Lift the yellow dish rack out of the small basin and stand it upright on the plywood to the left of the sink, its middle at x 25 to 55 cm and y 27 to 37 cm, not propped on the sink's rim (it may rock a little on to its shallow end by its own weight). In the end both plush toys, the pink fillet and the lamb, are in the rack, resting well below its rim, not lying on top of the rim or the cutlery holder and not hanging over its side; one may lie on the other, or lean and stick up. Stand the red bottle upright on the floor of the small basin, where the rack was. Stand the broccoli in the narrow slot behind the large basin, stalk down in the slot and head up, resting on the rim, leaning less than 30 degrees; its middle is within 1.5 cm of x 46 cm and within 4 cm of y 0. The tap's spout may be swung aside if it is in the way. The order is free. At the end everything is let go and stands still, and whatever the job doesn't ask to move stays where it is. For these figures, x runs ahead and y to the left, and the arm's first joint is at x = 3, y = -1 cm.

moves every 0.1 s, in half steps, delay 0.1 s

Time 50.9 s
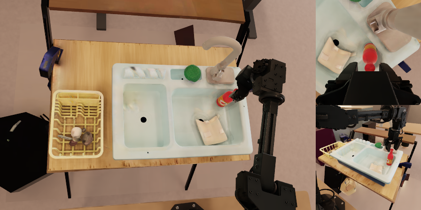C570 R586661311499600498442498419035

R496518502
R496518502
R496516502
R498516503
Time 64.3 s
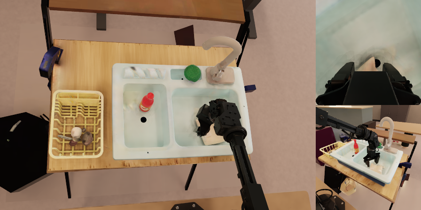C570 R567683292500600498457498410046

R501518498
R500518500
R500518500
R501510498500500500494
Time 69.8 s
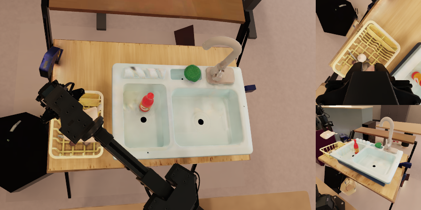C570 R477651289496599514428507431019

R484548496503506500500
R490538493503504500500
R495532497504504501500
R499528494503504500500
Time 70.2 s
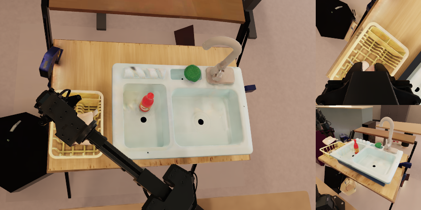C570 R474663290498599517424509436019

R498518496
R498514496502504501500
R497510498
R498510499
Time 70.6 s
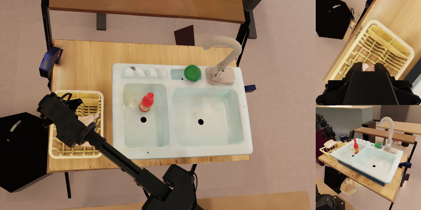C570 R475669290499599516422510438019

R497508498503504502500
R498510496503504502500
R500506497
hold
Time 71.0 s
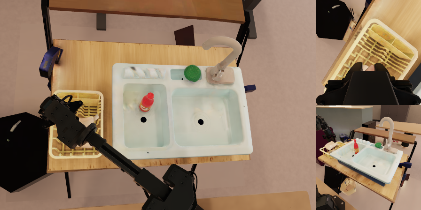C570 R475672290499599517422510439019

R497494498
R497490498
R497492498
R497494498
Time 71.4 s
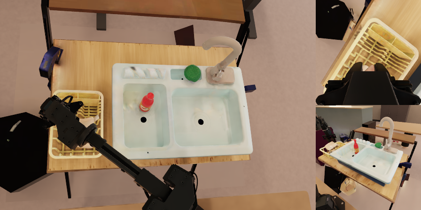C570 R475672290499599517421510439019

R497494498
R498494499
R498494499
R498496499
R498496499
R497496498
R498496499
R497496498
R497496498
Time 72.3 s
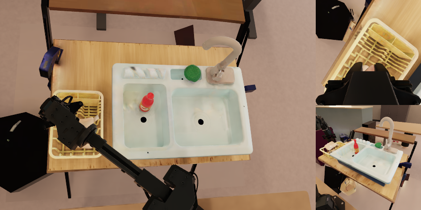C570 R475672289499598517421510439019

hold
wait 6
R500506500
R502512501
R500516500
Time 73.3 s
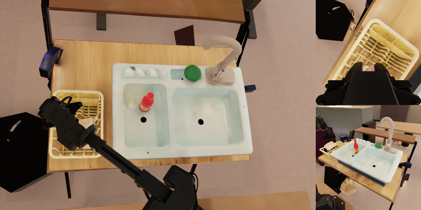C570 R474672289498598518421510439019

R502518501
R502518501
R502518501
R503518502
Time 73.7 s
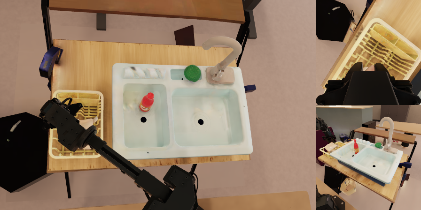C570 R474674289498598518421509439019

R503522502
R504522501
R503522502
R505522503
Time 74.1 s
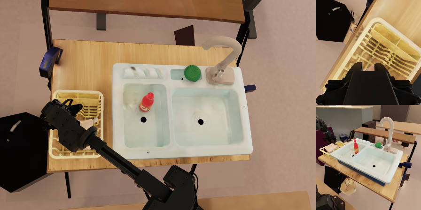C570 R474676289497598519421509439019

R503522502
R505522503
R505522503
R503524502
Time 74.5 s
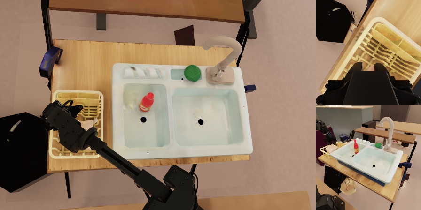C570 R474678289496598519421509439019

R505526503
R505526503
R506524502
R506524502
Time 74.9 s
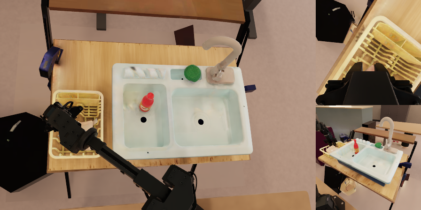C570 R474681289496598519421509439019

R503524502
R503526502
R506526502
R506520502
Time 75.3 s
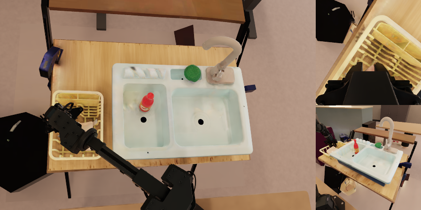C570 R474683289496598519422509439019

R505516503
R505514503
R505516503
R505516503
R505516503
R505516503
R505514503
R505514503
R505514503
R503512502
R503510502
R503510502
R504510501
R504510501
R503510502
R503508502
R504510501
R503510502
R502510501
R503508502
R504508501
R503508500
R503508500
R502508501
R503508500500500497514
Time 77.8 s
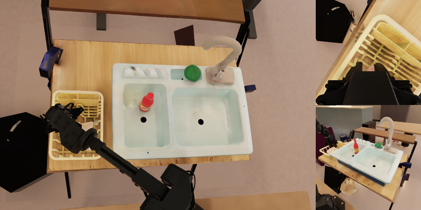C570 R474684289496598519422509439019

R504508501500502497507
R503508500
hold
hold
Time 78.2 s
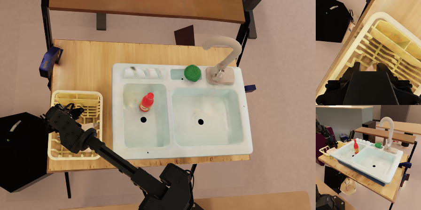C570 R474685289498598519421510439026

hold
hold
R496454495
R492410487
R498390479500498503510
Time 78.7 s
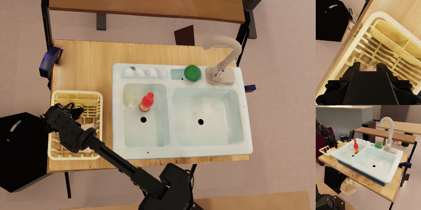C570 R475685289499598519421511440026

R504386474502496504510
R513392465500498503506
R514400460
R513420465
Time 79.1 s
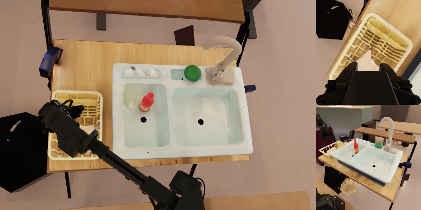C570 R476664285500598519420511441035

R510436473
R506462482
R501484491
R502490494
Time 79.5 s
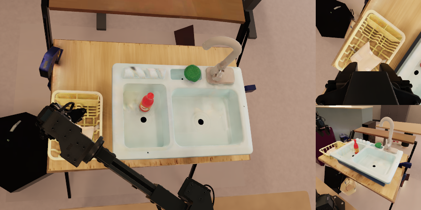C570 R478654282498598519420510441035

R502492494
R501492491
R501492491
R502492494
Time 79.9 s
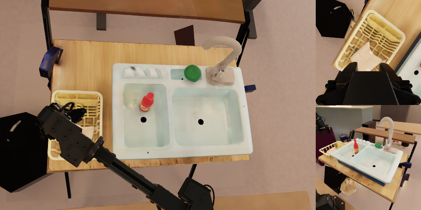C570 R478654282498598519420510441035

R502492494
R502492494
R500492493
R502492494
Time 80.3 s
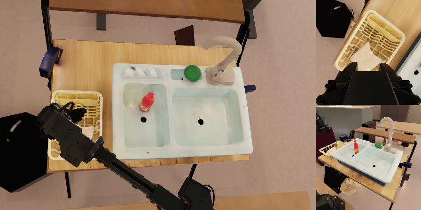C570 R478654282498598519420510441035

R500492493
R502492494
R502492494
R502492494
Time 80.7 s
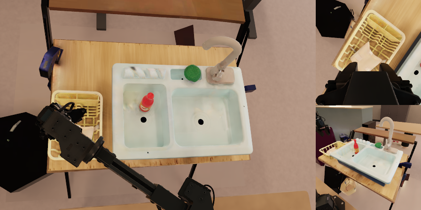C570 R478654282498598519420510441035

R501492491
R502492494
R502492494
R500490493
R502494494
R502492494
R502492494
R500492493
R502492494
R502492494
R502492494
R500492493
R502494494
R502492494
R502492494
R502492494
R500492493
R502492494
R502492494
R502492494
done
